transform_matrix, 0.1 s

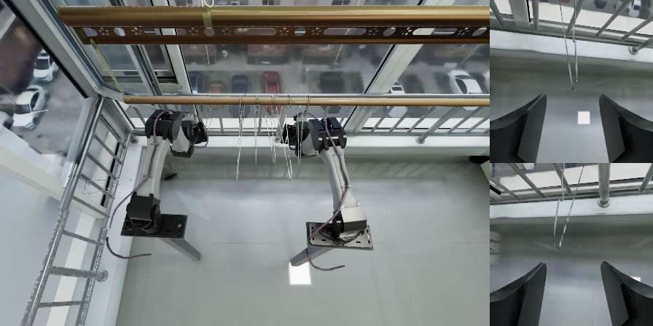R 548 -188 -232, 81 23 -53, 13 -97 -23, 61. L 531 267 -226, 86 -7 -51, 6 -97 24, 59. Camera -184 -8 857, 46 3 -89, 6 -100 0
right matrix: 0.565 0.131 0.815 0.548 -0.115 -0.965 0.235 -0.188 0.817 -0.226 -0.530 -0.232; gripper: 0.061
left matrix: 0.513 0.060 0.856 0.531 0.232 -0.970 -0.071 0.267 0.826 0.235 -0.512 -0.226; gripper: 0.059

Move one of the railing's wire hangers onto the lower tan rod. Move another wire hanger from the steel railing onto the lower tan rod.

right matrix: 0.580 0.124 0.805 0.543 -0.116 -0.965 0.233 -0.184 0.806 -0.229 -0.546 -0.242
left matrix: 0.546 0.057 0.836 0.522 0.227 -0.970 -0.082 0.264 0.807 0.235 -0.543 -0.238; gripper: 0.060
